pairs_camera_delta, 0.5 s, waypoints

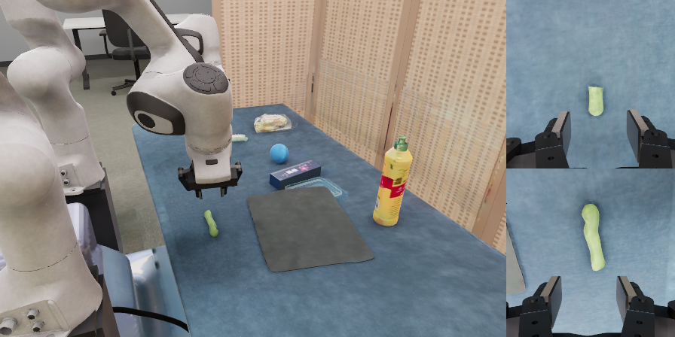R -96 51 832, -7 59 81, -98 10 -15, 42. L -123 -120 1136, 7 95 30, -94 17 -30, 42. Camera 573, 0 -87 -48

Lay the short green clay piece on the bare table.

done
